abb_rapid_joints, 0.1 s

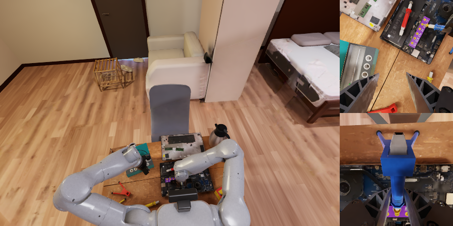R joints 7 -70 -37 -114 -2 1 55, 245 -27 74, -8 1 -100, 1 100 1, 18. L joints -62 -42 77 -122 -89 36 -22, 340 198 220, 12 -22 -97, -87 -49 0, 44. Camera -90 41 1251, 66 -3 -75, -9 -100 -3
T_ROB_R: MoveAbsJ [7.1,-69.6,-36.8,-114.2,-1.8,0.8,55.2], vmax, fine, tool0;
T_ROB_R: g_MoveTo 18.0;
T_ROB_L: MoveAbsJ [-62.0,-42.1,76.8,-122.1,-88.7,36.5,-21.9], vmax, fine, tool0;
T_ROB_L: g_MoveTo 43.6;

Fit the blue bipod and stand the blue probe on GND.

T_ROB_R: MoveAbsJ [7.0,-69.5,-36.9,-114.1,-1.7,0.4,55.1], vmax, fine, tool0;
T_ROB_R: g_MoveTo 32.1;
T_ROB_L: g_MoveTo 44.4;
